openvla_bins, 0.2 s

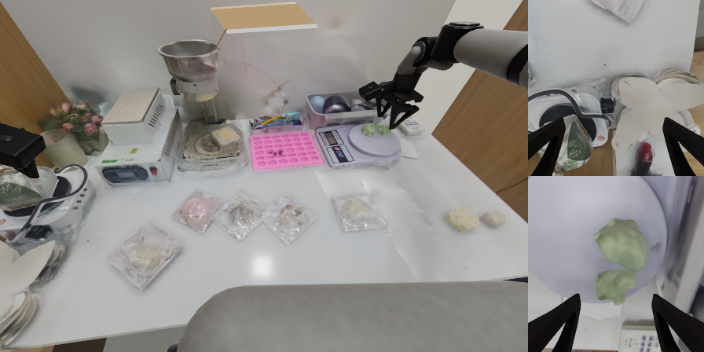R 363 -167 629, 0 70 72, -14 -71 69, 63. L -378 27 312, 0 70 72, -2 72 -70, 88. Base. Camera 427, 0 -69 -72

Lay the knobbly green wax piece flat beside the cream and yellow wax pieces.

129 128 128 128 129 127 177 128 128 128 128 128 128 252 128 128 128
